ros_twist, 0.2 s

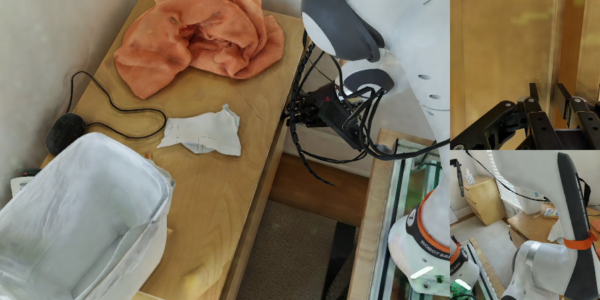R 341 -261 -46, 68 14 -72, 72 2 69, 25. Camera 275 439 991, 15 -47 -87, -95 -31 0

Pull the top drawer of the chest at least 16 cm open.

twist: {linear: {x: 0.002, y: 0.001, z: -0.020}, angular: {x: 0.00, y: 0.00, z: 0.00}}
gripper: {position: 0.024}
